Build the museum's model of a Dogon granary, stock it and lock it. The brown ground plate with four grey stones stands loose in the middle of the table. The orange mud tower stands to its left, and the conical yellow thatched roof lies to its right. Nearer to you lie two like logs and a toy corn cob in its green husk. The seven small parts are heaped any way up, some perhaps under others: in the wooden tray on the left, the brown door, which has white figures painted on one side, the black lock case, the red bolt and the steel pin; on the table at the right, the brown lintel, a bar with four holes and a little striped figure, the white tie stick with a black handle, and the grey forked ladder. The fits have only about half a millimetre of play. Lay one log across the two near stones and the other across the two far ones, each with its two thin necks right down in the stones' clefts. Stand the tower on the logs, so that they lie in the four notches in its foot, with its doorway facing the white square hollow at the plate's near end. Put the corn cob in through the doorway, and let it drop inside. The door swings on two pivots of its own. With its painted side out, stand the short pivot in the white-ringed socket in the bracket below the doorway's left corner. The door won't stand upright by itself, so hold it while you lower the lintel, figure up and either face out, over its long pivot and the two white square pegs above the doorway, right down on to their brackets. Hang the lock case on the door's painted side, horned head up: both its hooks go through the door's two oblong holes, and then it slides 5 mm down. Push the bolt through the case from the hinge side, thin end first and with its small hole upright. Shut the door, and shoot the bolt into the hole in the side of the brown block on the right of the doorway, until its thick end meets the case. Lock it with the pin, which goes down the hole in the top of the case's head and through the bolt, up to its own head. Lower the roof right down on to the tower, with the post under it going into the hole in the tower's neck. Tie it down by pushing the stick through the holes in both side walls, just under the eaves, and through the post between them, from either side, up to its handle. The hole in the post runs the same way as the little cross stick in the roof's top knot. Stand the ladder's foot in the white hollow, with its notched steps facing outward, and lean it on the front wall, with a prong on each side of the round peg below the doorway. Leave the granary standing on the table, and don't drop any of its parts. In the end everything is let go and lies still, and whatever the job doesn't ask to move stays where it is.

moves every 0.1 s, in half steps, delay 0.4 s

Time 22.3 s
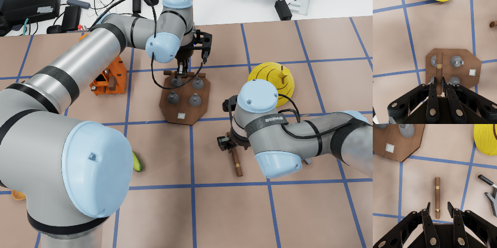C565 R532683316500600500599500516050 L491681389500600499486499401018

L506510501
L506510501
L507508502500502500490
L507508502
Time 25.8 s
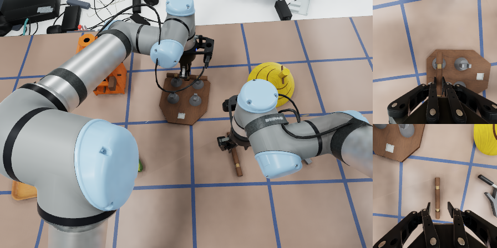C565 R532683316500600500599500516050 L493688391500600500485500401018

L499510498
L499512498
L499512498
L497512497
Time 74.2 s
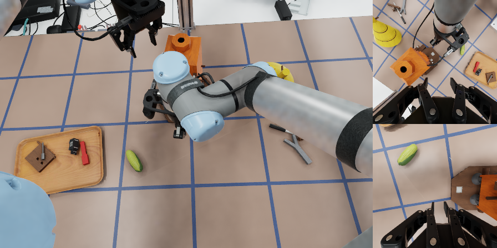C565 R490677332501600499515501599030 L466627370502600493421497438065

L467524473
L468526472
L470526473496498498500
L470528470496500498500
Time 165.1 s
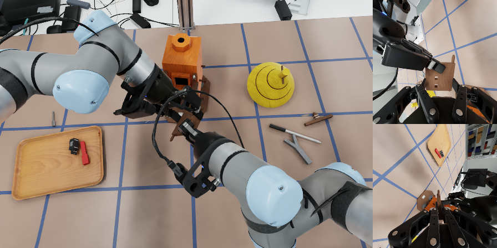C565 R492639315453563562449423539011 L498642323556579476423561518072

L503500500500500500512
hold
hold
hold
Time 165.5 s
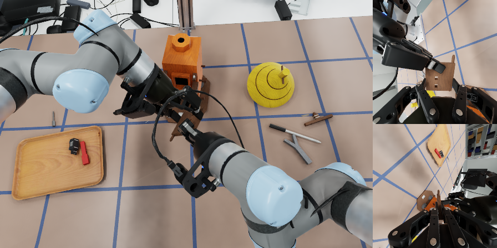C565 R491639315452563562449423539011 L498642323556579475423561518079

hold
hold
hold
hold
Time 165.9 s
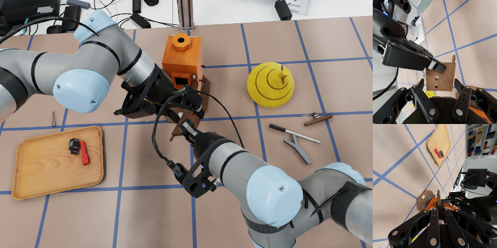C565 R491639315452563562449423539011 L499642323556579475423561518084

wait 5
L491490502
L485480504
L479472510
L475464511
L476462512
L471462509502500499500
L468464506504498499500
L464464504507496499500
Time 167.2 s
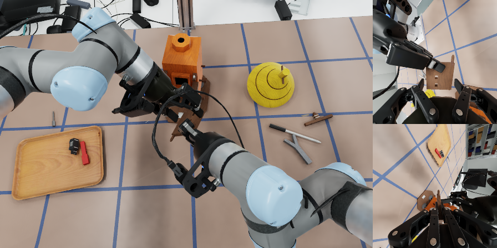C565 R492639315453563562449423539011 L497641323556579475422561518084

L463466502509496498500
L462466501509494498500
R499500506495502504490 L459474495512492498500
R499500511492506506490 L458478491514490498500
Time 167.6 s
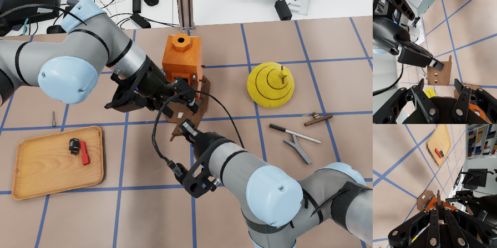C565 R492639315453563562449423539011 L494637324556579476423561518084

R498500517491510511490 L457482486519490497500
R498500523487514513490 L457484483520488496500
R499500524487514513490 L458486481522488498500
R500502521489512512490 L465490483519490497500
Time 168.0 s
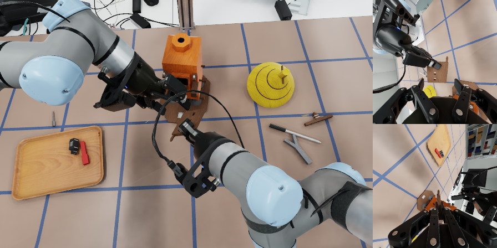C565 R492639315453563562450423540011 L490633325557579480423560518084

R499500524487514513490 L465496483522490498500
R499500527484518516490 L463502484524488498500
R499500530481520518490 L460506484527488498500
R500500528483520517490 L463506484526488497500
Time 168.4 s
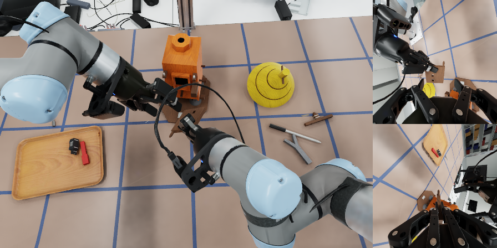C565 R491638317452563561455423545011 L485631323559580489422560520084

R502500530480522519490 L464512485531486497500
R500500531478524524490 L464516485536486496500
R500500531478524524490 L467520489537486498500
R501500533473528527490 L470526492544488497500
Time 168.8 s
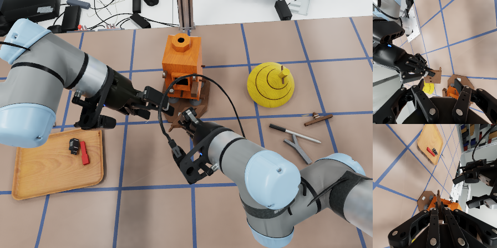C565 R491638320453564561464423552011 L480631321560580499422558522084

R503500534470532530490 L472532492550488497500
R502500527476526525490 L481526495540492498500
R503500526473528527490 L487528497546492498500
R502500524472530529490 L495528497548494499500
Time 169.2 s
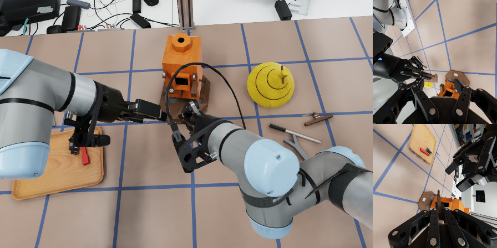C565 R491638324452564560476425561011 L476633319560578514421556525084

R504498523467534533490 L506528498556498498500
R504498520465538537490 L515526496560500497500
R504498515466538534490 L525520492559504495500
R505498512466536534490 L535516489557506497500
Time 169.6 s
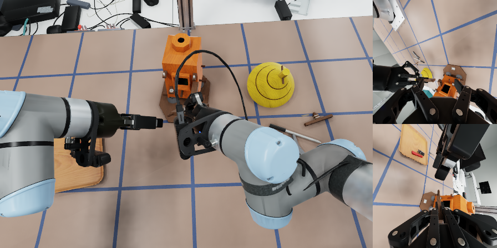C565 R492637327452565559492430571011 L473636319560574531421551532084

R504498507472530529490 L535512486547508497500
R503496503475526526490 L540508482541508497500
R503496500478524524490 L540506479537510498500
R502496499478524524490 L543504477534510497500
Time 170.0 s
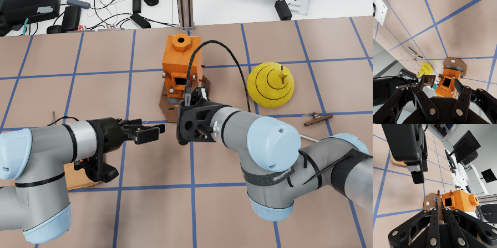C565 R492637330451566557512441580011 L475639319561564547421543543084

R502496499480520519490 L540504479531510497500
R502496496481520518490 L540502477529510497500
R502496496483518517490 L539502475526510497500
R501496494484516516490 L538502476523510496500
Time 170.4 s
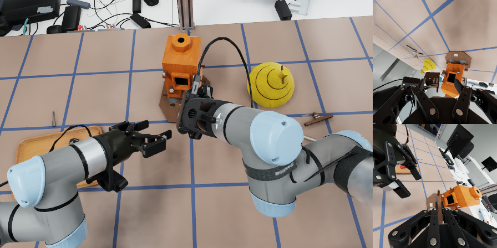C565 R493637330450567555528452583011 L479641318563553556423535553084

R502498493486514514490 L536504475520510496500
R502498493486514512490 L533504477519508497500
R502500493486512512490 L529504478516508497500
R503500487482516515490 L523502484512506498500
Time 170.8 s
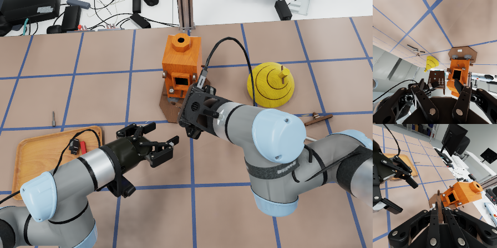C565 R493636330450567554539461584011 L484641315566545560426529560084

R503500485478520521490 L514502488507504499500
R502498483478522521490 L509500492
R502500480478522521490 L505500496
R502500480479520518490 L503500497
